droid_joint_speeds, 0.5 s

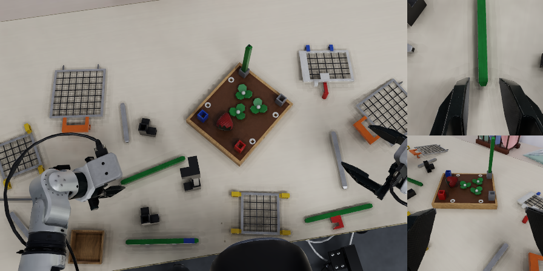R joints 19 -70 -35 -11 61 19 52, 265 -233 176, 68 68 -29, 71 -71 1, 83. L joints -29 66 -20 11 -19 13 -72, 270 222 34, 17 -57 -80, -95 -30 1, 28. Camera 81 62 938, 29 -2 -96, -8 -100 0

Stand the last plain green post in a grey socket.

[0.00, 0.00, 0.00, 0.00, 0.00, 0.00, 0.00, 0.00, -0.05, -0.15, -0.11, 0.05, 0.08, 0.01, 0.10, 0.67]
